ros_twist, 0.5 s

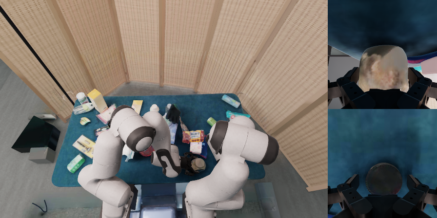R 260 -411 16, 0 0 -100, -99 -11 0, 85. L 208 -232 45, 6 -89 -45, 100 7 0, 85. Camera -112 -15 1210, 53 3 -84, 8 -100 2

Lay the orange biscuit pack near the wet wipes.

right_twist: {linear: {x: -0.001, y: 0.001, z: 0.033}, angular: {x: 0.00, y: 0.00, z: 0.00}}
right_gripper: {position: 0.085}
left_twist: {linear: {x: 0.001, y: 0.000, z: 0.032}, angular: {x: 0.00, y: 0.00, z: 0.00}}
left_gripper: {position: 0.085}
